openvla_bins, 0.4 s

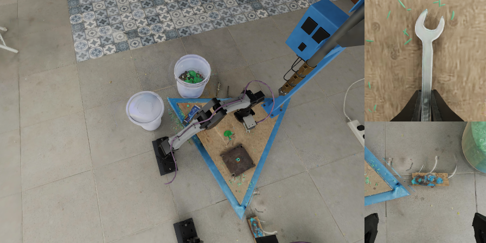R 322 456 623, 47 19 86, 28 90 -35, 90. L 376 -1 1109, 20 54 82, -91 41 -4, 8. Camera 1054, 0 -37 -93

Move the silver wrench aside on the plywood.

128 128 128 128 128 128 255 99 112 121 125 108 87 0
